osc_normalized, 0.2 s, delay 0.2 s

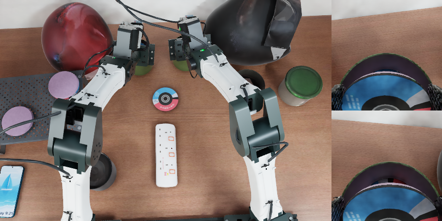R 590 -78 100, 70 7 -72, 10 -99 0, 87. L 582 95 99, 71 -12 -70, -17 -99 0, 87. Camera 42 10 909, 36 0 -93, -4 -100 -1

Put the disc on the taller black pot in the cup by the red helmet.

[-0.003, 0.002, 0.000, 0.000, 0.000, 0.000, -0.59, 0.000, 0.000, 0.000, 0.000, 0.000, 0.000, -0.59]
